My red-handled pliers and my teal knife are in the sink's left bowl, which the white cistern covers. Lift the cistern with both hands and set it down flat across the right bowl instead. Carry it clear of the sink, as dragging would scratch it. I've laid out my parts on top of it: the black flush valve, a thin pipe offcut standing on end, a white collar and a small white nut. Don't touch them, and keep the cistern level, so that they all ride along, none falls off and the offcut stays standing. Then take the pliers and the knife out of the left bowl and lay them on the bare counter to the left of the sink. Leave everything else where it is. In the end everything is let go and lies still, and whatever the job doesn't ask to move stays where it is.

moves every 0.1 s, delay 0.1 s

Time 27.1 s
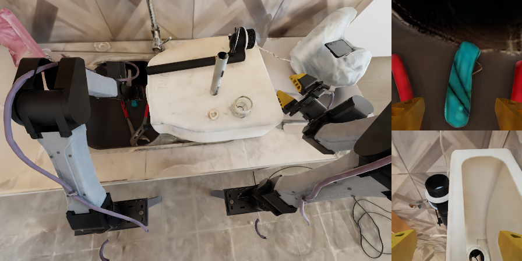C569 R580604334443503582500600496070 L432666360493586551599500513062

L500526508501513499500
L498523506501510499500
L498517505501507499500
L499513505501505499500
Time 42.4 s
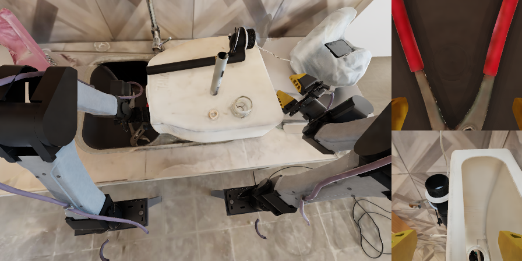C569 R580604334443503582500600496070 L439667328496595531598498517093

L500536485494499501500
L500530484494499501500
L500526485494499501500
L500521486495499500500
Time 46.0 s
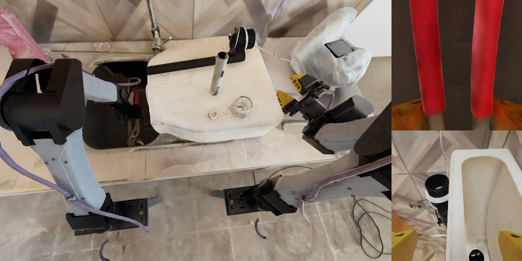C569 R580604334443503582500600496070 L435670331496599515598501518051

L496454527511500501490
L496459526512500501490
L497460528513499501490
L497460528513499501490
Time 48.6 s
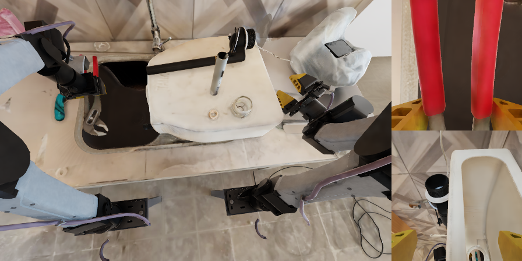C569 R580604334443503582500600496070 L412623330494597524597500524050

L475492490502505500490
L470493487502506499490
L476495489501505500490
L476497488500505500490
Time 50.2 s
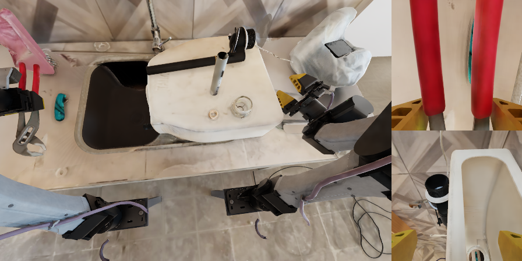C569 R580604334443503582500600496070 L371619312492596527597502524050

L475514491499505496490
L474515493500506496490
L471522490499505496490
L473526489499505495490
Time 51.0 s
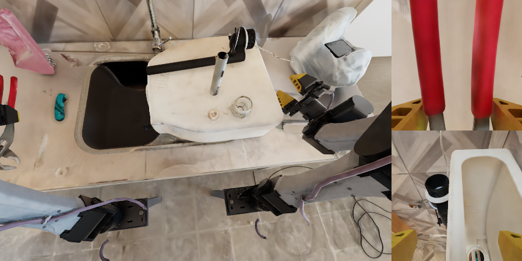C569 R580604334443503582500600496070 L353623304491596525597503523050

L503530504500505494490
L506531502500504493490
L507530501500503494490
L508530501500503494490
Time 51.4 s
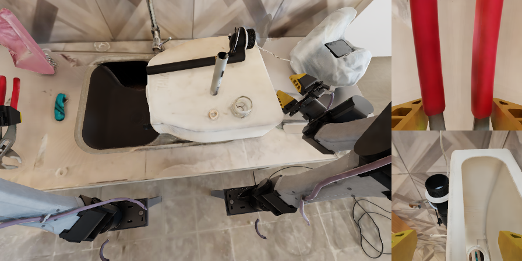C569 R580604334443503582500600496070 L351626305490596527598504522050

L512533499499503492490
L514534497498503491490
L514536497498503491490
L513536497498503491490
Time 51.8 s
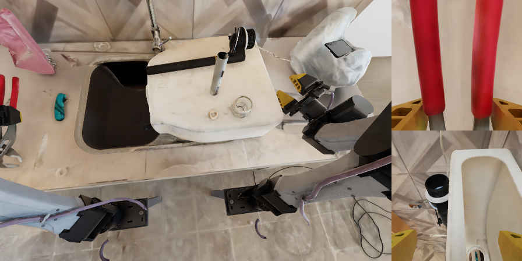C569 R580604334443503582500600496070 L350628306489595528597505522050

L514534497498503491490
L514531497498503491490
L514529497498503492490
L514528497498503492490
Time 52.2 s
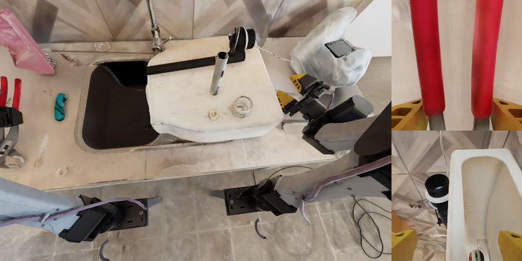C569 R580604334443503582500600496070 L350629306489595528598505522050

L514528497498503492490
L515527497498503491490
L513524497498502492490
L509515498499502495490
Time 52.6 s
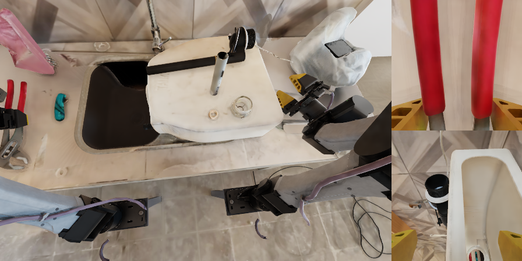C569 R580604334443503582500600496070 L351633305493596527598502520051

L507508499500501496490
L504504500
L502502500
L502501500
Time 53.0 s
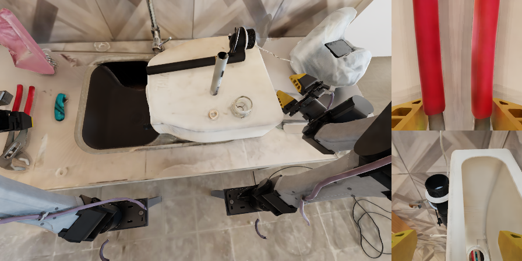C569 R580604334443503582500600496070 L353636305496596526598499519051

hold
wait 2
L499501500
L500503500
L500502500500499501536
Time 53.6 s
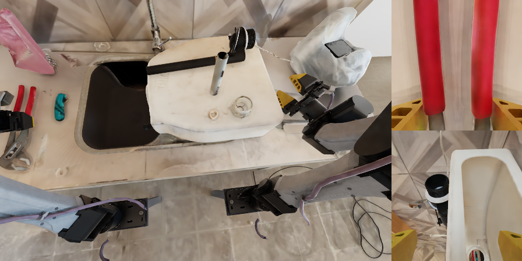C569 R580604334443503582500600496070 L353636305497596527598498519050

L500502500500499501536
L499502499499499501527
L500503496
L500503496
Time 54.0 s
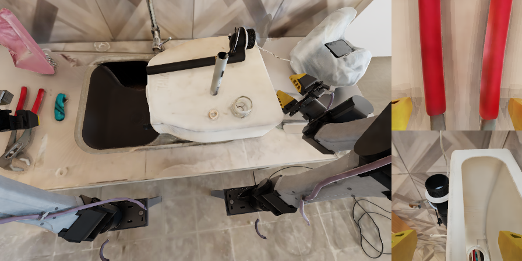C569 R580604334443503582500600496070 L353636306497596529598497518085

L500503496
L500498496
L500493497
L500479499
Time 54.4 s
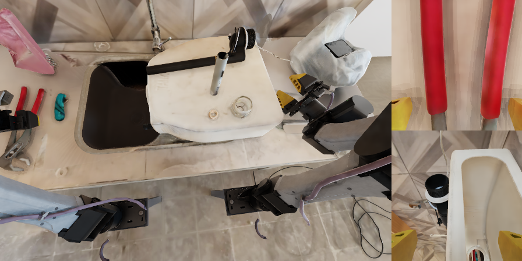C569 R580604334443503582500600496070 L353636305497596528598498519085

L498464501
L492446504502500504500
L488435505504500506500
L489436503504500506500
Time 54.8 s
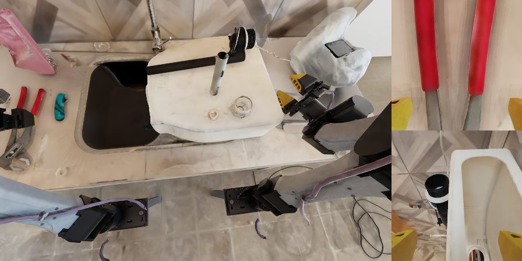C569 R580604334443503582500600496070 L356629303502597524598494520085

L491442502503501506500
L493454500503501505500
L493461498503501505500
L493468498502501505500
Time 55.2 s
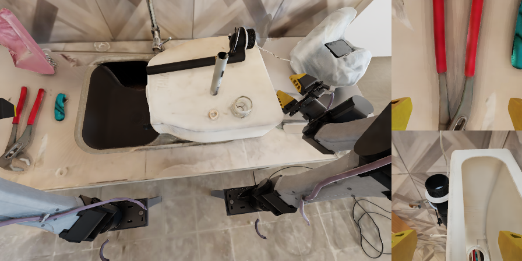C569 R580604334443503582500600496070 L355615304500597525598495520085

L494472499502501505500
L494478501502501505500
L495482501502501504500
L495484500502502504500
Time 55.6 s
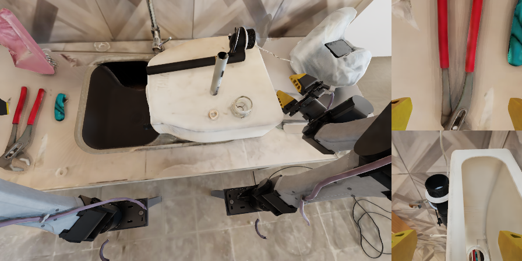C569 R580604334443503582500600496070 L354611303500597525598495521085

L495485500502501504500
L495485500502501504500
L495485501502501504500
L496487501502502504500
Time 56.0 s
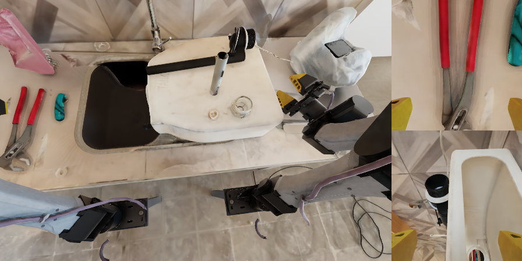C569 R580604334443503582500600496070 L354610303499597525598496521085

L497491500501501503500
L499496500
hold
hold
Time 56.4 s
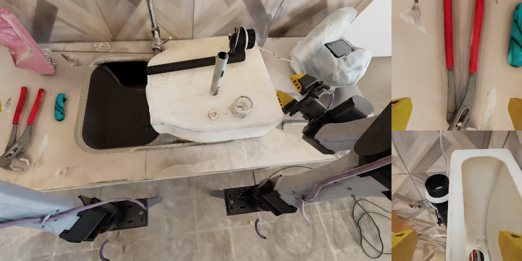C569 R580604334443503582500600496070 L353607303496596527598498519085

hold
hold
hold
hold
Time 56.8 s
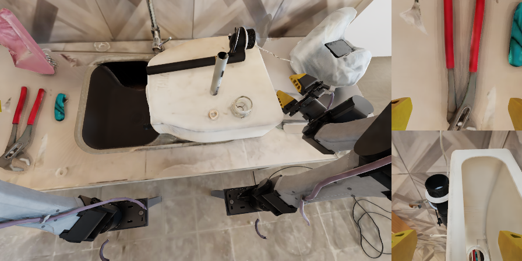C569 R580604334443503582500600496070 L353607303496596527598499519085

hold
hold
hold
hold
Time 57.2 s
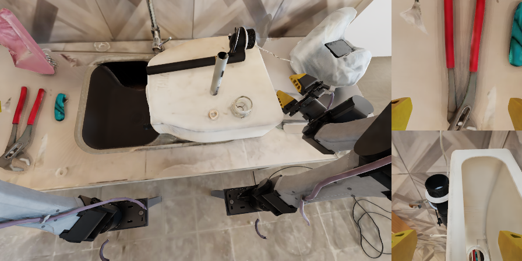C569 R580604334443503582500600496070 L353607303496596527598499520085

hold
hold
hold
hold
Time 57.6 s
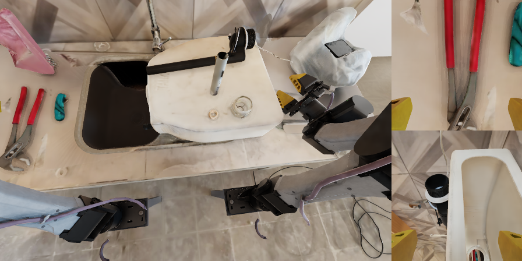C569 R580604334443503582500600496070 L353607303496596527598499520085

done
